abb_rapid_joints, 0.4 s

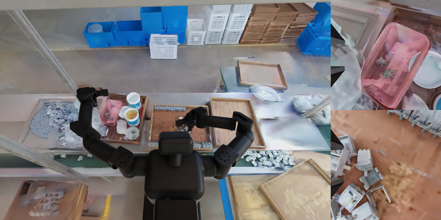R joints -79 -47 97 -119 -1 45 65, 396 -128 129, 0 10 -99, 90 43 4, 44. L joints -85 62 -77 -51 -13 7 -76, 546 616 269, 22 18 -96, -92 -29 -26, 34. Camera -198 20 1274, 56 3 -83, 1 -100 -2
T_ROB_R: MoveAbsJ [-78.6,-47.5,97.1,-118.9,-1.5,45.1,65.0], vmax, fine, tool0;
T_ROB_R: g_MoveTo 44.2;
T_ROB_L: MoveAbsJ [-84.7,62.0,-76.8,-50.8,-12.7,7.0,-75.8], vmax, fine, tool0;
T_ROB_L: g_MoveTo 34.4;

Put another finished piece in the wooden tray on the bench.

T_ROB_R: MoveAbsJ [-84.2,-52.1,94.2,-126.1,-3.3,51.4,70.4], vmax, fine, tool0;
T_ROB_R: g_MoveTo 33.3;
